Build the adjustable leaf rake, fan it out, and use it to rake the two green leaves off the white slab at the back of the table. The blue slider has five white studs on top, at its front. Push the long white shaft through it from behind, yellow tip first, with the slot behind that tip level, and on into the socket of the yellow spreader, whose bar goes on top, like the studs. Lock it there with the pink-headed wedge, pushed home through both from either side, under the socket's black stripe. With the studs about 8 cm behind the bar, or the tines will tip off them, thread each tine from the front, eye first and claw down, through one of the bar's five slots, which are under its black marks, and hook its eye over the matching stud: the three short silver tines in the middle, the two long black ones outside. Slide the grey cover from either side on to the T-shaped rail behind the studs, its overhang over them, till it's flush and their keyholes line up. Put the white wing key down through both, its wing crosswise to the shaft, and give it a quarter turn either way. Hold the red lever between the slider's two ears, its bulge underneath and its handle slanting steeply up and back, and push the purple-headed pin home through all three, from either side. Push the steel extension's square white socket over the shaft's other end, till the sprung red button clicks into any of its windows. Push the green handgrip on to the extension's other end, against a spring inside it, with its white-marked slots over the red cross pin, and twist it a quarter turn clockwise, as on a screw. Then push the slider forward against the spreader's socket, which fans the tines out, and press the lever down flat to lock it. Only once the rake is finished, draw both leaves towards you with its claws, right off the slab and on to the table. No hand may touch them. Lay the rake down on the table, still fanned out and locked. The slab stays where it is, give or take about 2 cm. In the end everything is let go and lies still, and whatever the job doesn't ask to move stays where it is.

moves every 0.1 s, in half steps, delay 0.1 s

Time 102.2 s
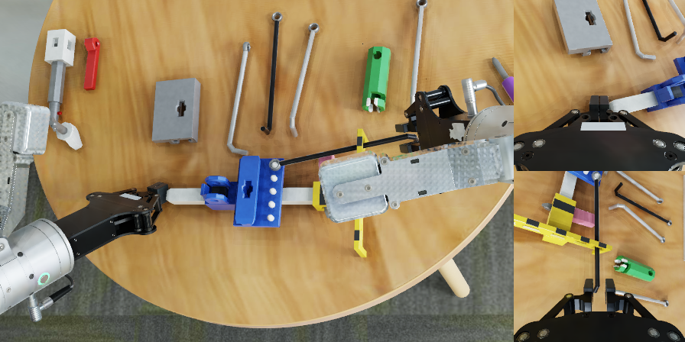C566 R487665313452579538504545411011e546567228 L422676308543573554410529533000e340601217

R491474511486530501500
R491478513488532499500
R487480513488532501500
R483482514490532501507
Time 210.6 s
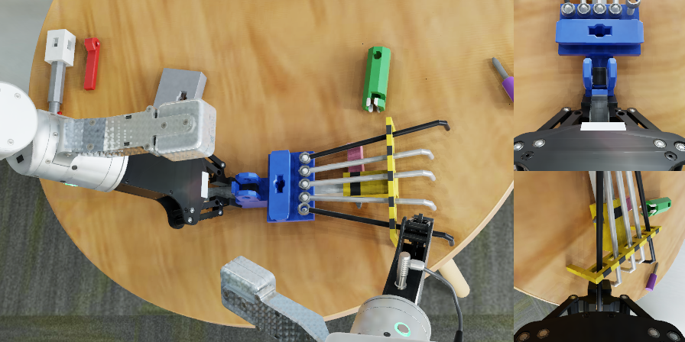C566 R489671293516571569477570433004e536571234 L442675304552586498503501600014e363586247

R496496500496498484497
R498494500496500484497
R496496500499500490497
R496500502e485492512
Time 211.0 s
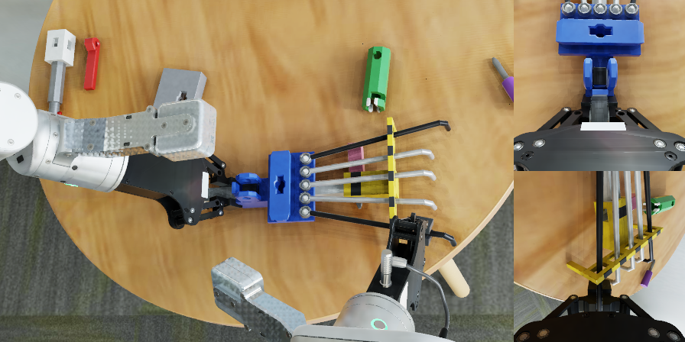C566 R489670293523570567484571431004e533571236 L442675304552586498503501600014e363586247

Re489490509
hold
hold
hold
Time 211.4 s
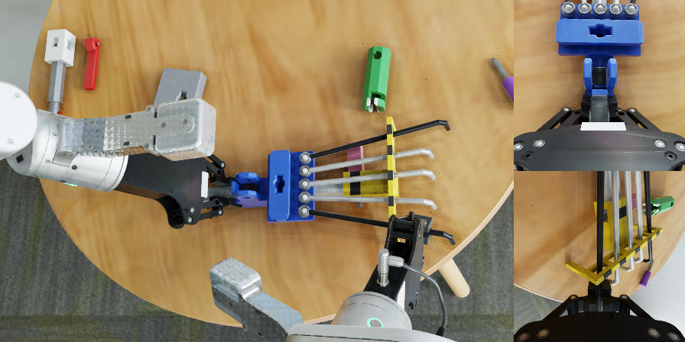C566 R489671293523570567484571431004e531570237 L441675304552586498503501600014e363586247

R498500498500500500514 L500498500500500500514
R498500498500500500507 L500498500500500500512
L500498500500500500510
Re491486507
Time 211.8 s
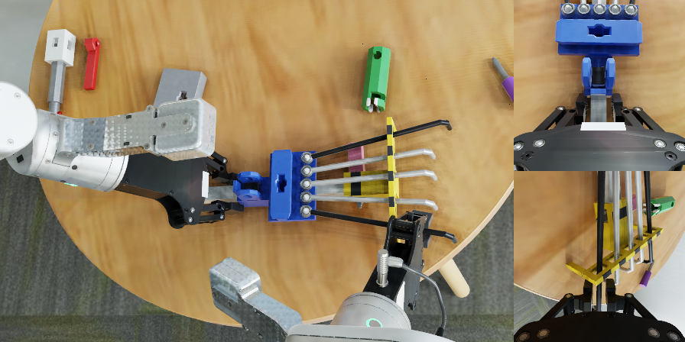C566 R488671293523570567484571431011e531570237 L442675304552585498503501600025e362585247

R495492494e493482507 L484472502
R495480492 L470446501
R495484494 L476454504
R494470482 L487476507498486504500
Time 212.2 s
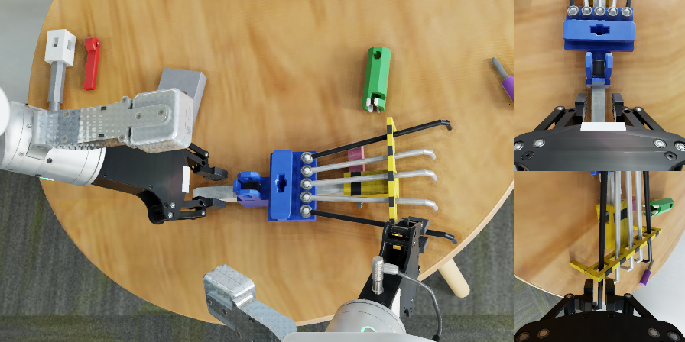C566 R487669291522571567484571431011e531568238 L438668305552586498502501600025e358583247

R491454469 L485490510497474506500
R492466479e504472504 L484492518499468506500
R497486494e493474509 L485500516499466506500
R501492506 L487504513497464506500
